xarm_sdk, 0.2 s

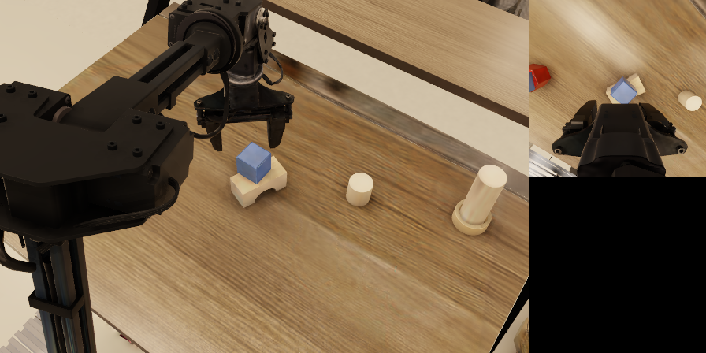R 338 110 105, 0 -1 -100, 64 -77 1, 50. Camera 16 -145 599, 48 34 -81, 58 -81 0
arm.set_servo_cartesian([337.7, 110.5, 104.8, 179.5, 0.1, 40.0])
arm.set_gripper_position(828)

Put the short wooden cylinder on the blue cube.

arm.set_servo_cartesian([351.7, 86.8, 101.2, 180.0, 0.0, 38.6])
arm.set_gripper_position(850)
